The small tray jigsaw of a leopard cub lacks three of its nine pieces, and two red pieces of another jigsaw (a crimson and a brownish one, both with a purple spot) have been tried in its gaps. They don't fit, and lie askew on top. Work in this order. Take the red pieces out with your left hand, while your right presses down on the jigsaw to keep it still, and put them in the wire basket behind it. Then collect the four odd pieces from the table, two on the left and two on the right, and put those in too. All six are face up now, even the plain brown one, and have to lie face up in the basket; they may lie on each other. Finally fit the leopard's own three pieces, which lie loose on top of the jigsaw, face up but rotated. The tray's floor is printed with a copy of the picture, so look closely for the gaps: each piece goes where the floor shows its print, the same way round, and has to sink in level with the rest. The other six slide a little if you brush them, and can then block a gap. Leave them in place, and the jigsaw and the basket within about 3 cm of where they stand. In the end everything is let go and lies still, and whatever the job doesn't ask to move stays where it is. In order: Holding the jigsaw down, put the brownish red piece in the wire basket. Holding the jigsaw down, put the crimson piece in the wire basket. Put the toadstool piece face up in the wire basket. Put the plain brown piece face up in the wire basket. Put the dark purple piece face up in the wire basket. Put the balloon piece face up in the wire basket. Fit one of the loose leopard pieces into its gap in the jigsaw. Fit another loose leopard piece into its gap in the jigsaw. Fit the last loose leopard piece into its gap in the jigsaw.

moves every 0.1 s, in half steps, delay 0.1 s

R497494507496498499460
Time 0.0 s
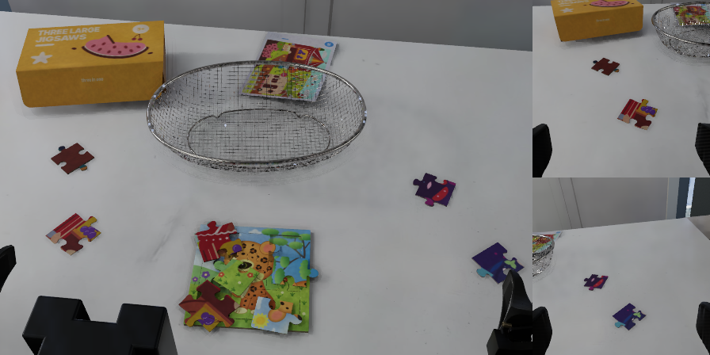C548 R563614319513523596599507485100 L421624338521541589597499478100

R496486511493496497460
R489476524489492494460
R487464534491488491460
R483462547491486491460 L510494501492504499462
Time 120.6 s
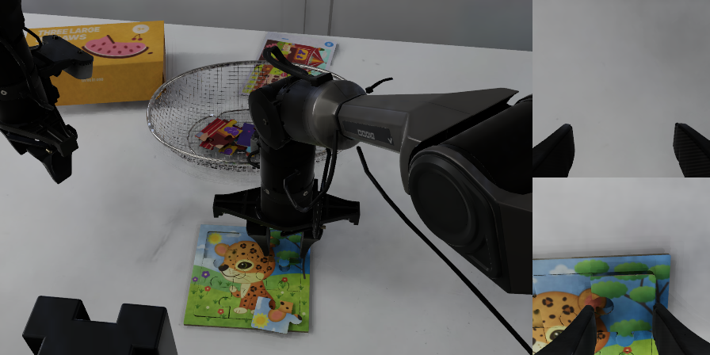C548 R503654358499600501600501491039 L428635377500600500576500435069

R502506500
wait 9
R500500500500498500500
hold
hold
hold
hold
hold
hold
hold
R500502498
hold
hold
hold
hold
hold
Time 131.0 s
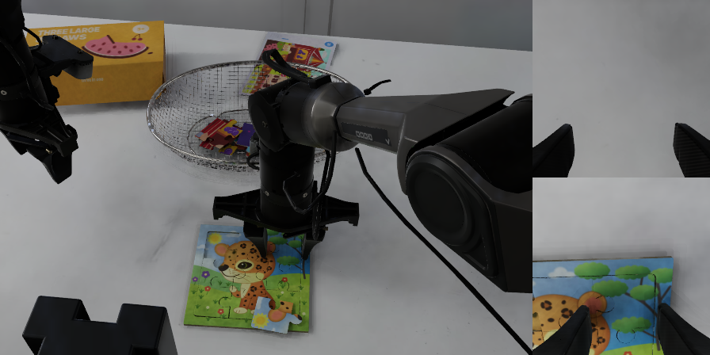C548 R503655358500600501600500492045 L428635377500600500576500435069

R494466444
R494470432
R496488428498492500504
R499502436500486500505
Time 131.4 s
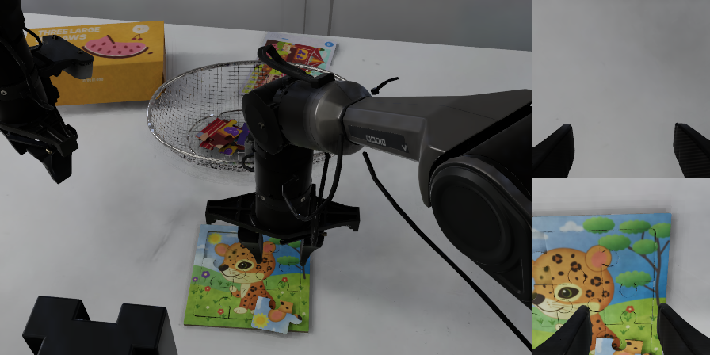C548 R501649350499600501600501493046 L428635377500600500576500435069

R500508445500484500500
R498508456500484500500
R497506466502484502500
R498506474502486502500
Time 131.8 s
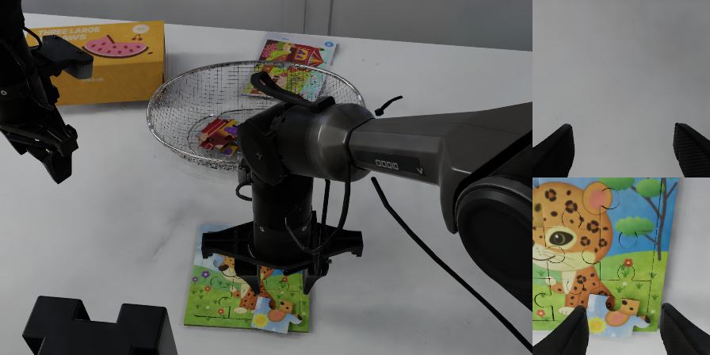C548 R501649341500600500600500500049 L428635377500600500576500435069

R500506484502456500500
R501506494502424500500
R502504498502398500500
R502504498502390500500
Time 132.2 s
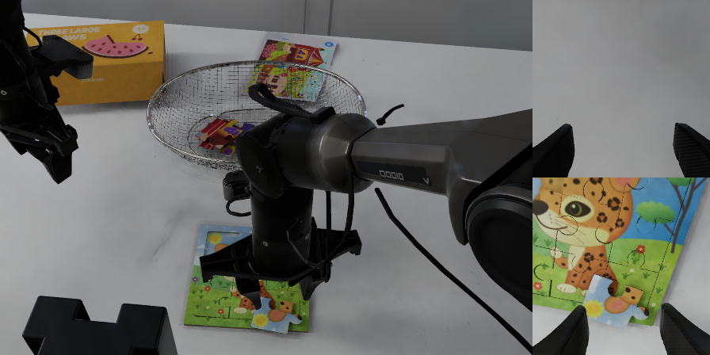C548 R501649338499600500597501526049 L428635377500600500576500435069

R502504500502388498500
R502504500502390498500
R502504500502390498500
R502504500502388500500
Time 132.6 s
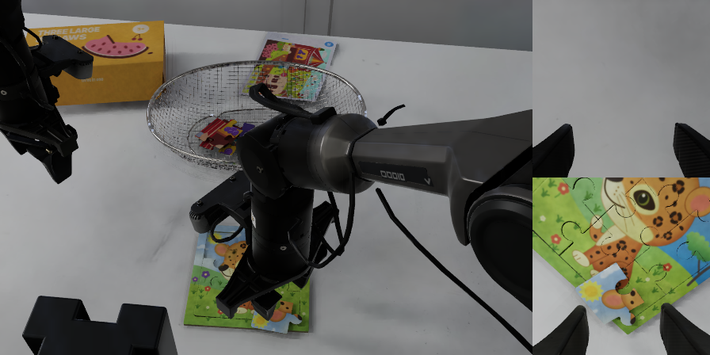C548 R500649338499600499564501577049 L428635377500600500576500435069

R501506496502420500500
R503510490502452500500
R502512488502478500500
R502512486502486500500
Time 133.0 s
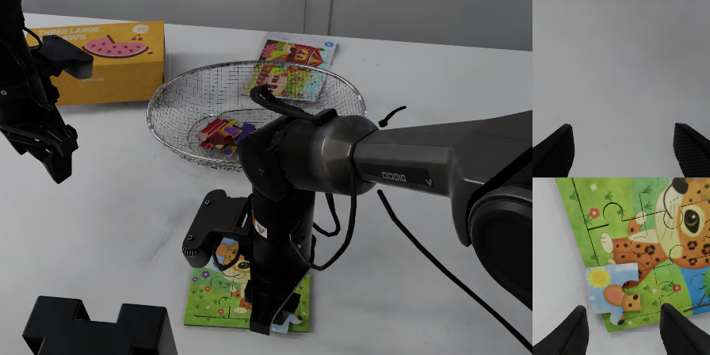C548 R500649337499600498528502596049 L428635377500600500576500435069

R501510490502490500500
R501510494502492500500
R502510498502494500500
R504510499
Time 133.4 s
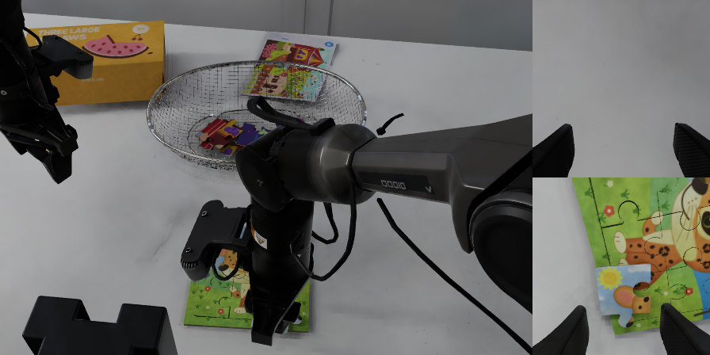C548 R500650335499600498525502597049 L428635377500600500576500435069

R504508499
R504508499
R504506499
R504506499
R504508499
R504508499
R504506499
R504508499
R506508499
R506506499
R504506499
R504506499
R504506499
R504506499
R504506499
R504506499
R504506501
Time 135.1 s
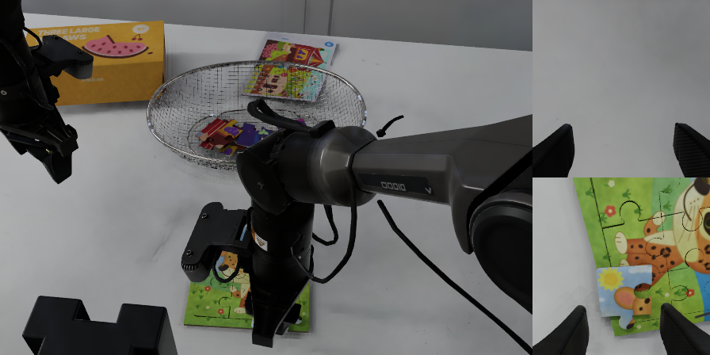C548 R500651335499600499525502597049 L428635377500600500576500435069

R504504501
hold
hold
hold
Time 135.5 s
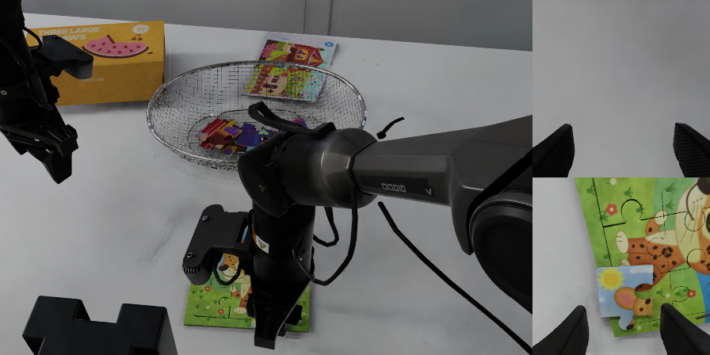C548 R500651335499600499523501597049 L428635377500600500576500435069

R500508502
R500512502
R500512502
R502516500
R502520498
